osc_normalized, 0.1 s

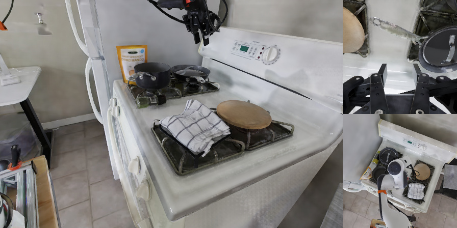R 710 109 252, 38 -4 -92, 5 100 -2, 45. Camera 225 -367 343, 51 68 -52, 81 -58 4

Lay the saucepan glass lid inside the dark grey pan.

[-0.012, -0.016, 0.004, 0.000, 0.000, 0.000, -0.02]
